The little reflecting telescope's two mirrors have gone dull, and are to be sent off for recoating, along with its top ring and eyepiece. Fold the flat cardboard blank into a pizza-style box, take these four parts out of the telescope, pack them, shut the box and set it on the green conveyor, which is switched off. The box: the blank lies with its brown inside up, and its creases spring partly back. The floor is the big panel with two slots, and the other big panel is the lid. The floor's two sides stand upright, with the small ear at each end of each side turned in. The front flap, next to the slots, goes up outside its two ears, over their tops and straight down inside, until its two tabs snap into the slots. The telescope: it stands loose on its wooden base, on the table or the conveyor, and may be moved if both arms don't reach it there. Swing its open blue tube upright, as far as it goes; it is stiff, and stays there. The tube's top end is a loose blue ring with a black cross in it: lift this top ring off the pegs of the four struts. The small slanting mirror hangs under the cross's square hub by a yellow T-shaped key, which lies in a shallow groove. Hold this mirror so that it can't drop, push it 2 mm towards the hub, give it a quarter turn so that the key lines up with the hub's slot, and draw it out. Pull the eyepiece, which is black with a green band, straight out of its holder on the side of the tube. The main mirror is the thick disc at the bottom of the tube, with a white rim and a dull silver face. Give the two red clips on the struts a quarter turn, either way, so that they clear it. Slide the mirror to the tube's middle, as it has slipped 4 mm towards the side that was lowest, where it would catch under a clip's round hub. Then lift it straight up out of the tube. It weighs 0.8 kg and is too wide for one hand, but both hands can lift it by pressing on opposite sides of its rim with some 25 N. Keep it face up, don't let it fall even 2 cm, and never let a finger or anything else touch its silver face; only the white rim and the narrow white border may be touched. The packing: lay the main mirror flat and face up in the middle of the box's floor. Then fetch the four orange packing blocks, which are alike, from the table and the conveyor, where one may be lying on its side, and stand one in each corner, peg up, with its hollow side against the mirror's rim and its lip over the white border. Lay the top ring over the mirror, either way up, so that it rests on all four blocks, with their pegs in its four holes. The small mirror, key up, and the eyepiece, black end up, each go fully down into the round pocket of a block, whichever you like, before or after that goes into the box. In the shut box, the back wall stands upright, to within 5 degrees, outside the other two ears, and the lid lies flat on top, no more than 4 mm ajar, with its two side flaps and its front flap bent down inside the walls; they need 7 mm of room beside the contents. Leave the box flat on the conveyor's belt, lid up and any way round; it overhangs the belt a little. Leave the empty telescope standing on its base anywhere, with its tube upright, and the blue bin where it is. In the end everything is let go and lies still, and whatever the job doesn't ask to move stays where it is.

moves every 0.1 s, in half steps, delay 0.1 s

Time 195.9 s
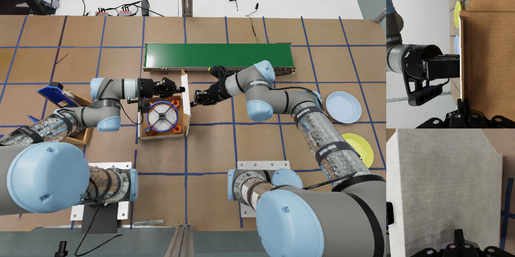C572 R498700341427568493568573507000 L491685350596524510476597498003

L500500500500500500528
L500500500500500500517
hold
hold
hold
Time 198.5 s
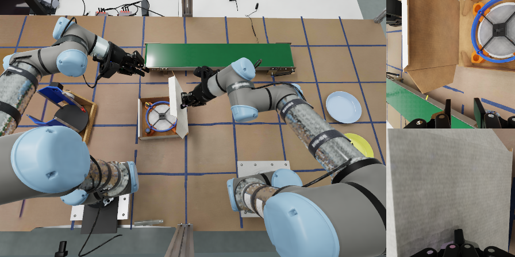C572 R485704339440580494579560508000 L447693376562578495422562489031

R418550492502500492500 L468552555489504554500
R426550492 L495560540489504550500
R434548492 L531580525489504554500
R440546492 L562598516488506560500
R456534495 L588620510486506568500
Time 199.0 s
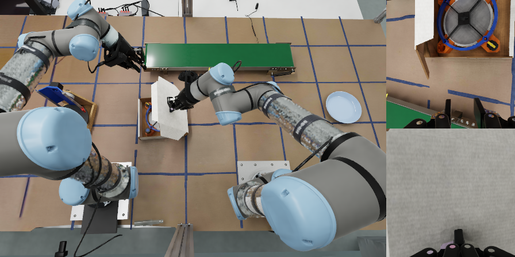C572 R473711339443582495581557509000 L445702383538592488408537488031

R470524495 L604636507484508574500
R499506474 L602628507486506570500
R523492451 L594616505486506564500
R542482427 L568582504491504546500
R555476409500500496500 L544554501495502530500
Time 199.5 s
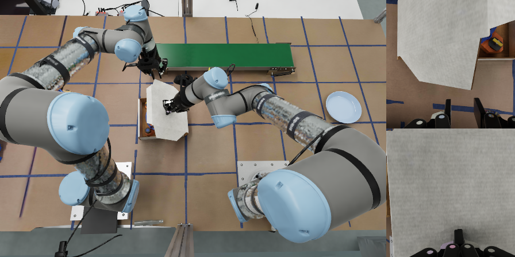C572 R472713335443582495581557509000 L459721384504598480401502490031

R543488395508504486500 L524530501498502516500
R529502383515506476500 L512514500500502508500
R512518364525510463500 L506506500
R498528350531512453500 L502504500
R494530358533514453500
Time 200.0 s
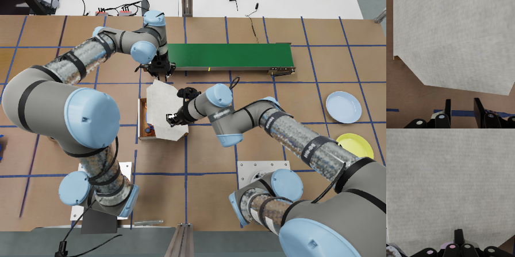C572 R476713315455589504589544510000 L462724384497598479401495491031

R492528370531514457500
R487532406525510469500
R482536433519508477500
R471548467512504486500
R462560491508502492500
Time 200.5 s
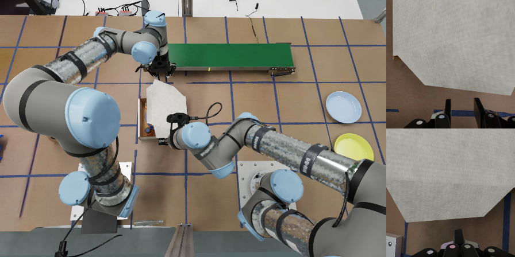C572 R474719302471594517596527510000 L462724384496598479401494491031

R468550499
R478538503
R486522502
R494512500
R496506500
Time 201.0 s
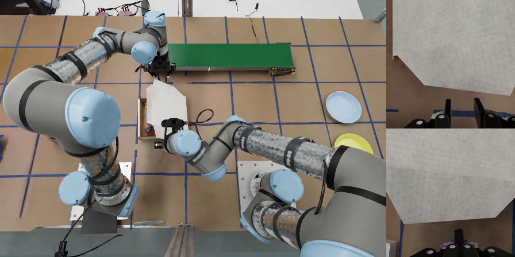C572 R471724302472594519596526510000 L462725384497598479401495491031

R498504498
hold
hold
hold
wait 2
L500500500500500500470
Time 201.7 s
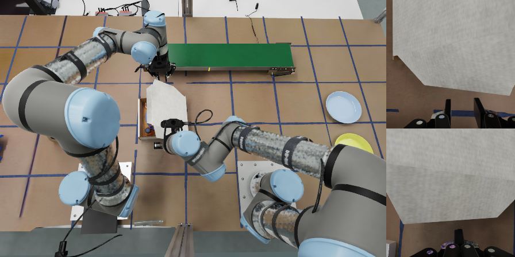C572 R471724302472594519596526510000 L462724384497598479401495491031

L500500500500500500470
L500500500500500500470
hold
L500500500500500500482
hold
